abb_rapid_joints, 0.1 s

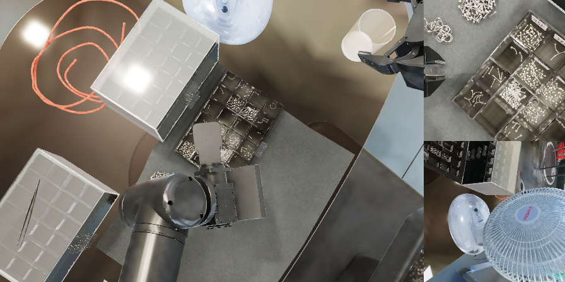R joints 81 -23 -23 -136 -26 4 5, 196 -349 234, 82 10 -56, 14 -99 4, 105. L joints -37 19 -83 -83 95 66 51, 242 26 31, -1 1 -100, -77 -64 0, 11. Camera 234 52 976, 9 -13 -99, -84 -55 0
T_ROB_R: MoveAbsJ [80.9,-22.9,-22.8,-136.4,-26.5,4.2,4.5], vmax, fine, tool0;
T_ROB_R: g_MoveTo 104.6;
T_ROB_L: MoveAbsJ [-36.7,18.5,-83.5,-83.0,95.3,66.5,51.2], vmax, fine, tool0;
T_ROB_L: g_MoveTo 11.0;

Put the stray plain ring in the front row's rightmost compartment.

T_ROB_L: MoveAbsJ [-37.1,19.6,-81.7,-85.8,99.3,67.8,55.3], vmax, fine, tool0;
T_ROB_L: g_MoveTo 0.0;
